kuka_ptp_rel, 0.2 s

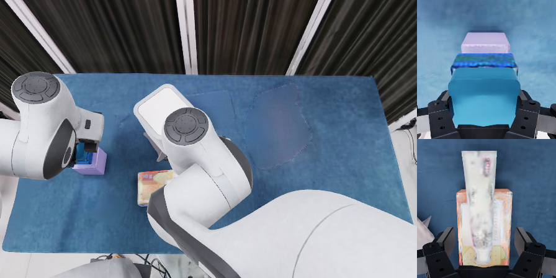R joints 24 -7 24 -150 5 145 78, 292 67 149, 0 1 -100, -98 -18 0, 64. L joints 26 -19 -8 -164 20 147 42, 334 394 152, -1 24 -97, -100 -9 -1, 56. Camera 123 14 864, 36 3 -93, 10 -100 0

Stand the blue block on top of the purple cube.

R: PTP_REL {A1 -0.27, A2 3.91, A3 -0.25, A4 -0.10, A5 -3.52, A6 3.57, A7 1.70}
L: PTP_REL {A1 1.28, A2 2.52, A3 -0.42, A4 0.00, A5 2.36, A6 2.48, A7 -1.76}
L: GRIP(15.5)
